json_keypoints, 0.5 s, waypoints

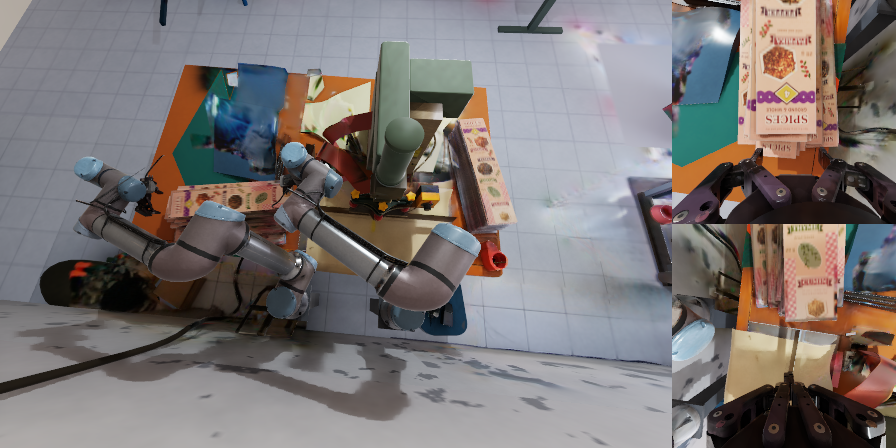R 423 153 265, -1 -8 -100, 99 15 -2, 1. L 362 832 220, 0 0 -100, -99 -15 0, 87. Camera 46 -2 1182, 28 6 -96, 9 -100 -3
{"right": {"points": [423.5, 162.4, 385.0, 412.6, 151.6, 265.5, 432.9, 154.6, 265.2]}, "left": {"points": [361.7, 831.5, 339.9, 309.0, 823.7, 219.8, 414.8, 840.2, 220.0]}}

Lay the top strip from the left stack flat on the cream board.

{"right": {"points": [462.1, 233.8, 338.1, 451.9, 232.2, 218.1, 472.0, 235.3, 218.1]}, "left": {"points": [361.7, 831.5, 339.7, 308.9, 823.7, 219.6, 414.7, 840.3, 219.8]}}
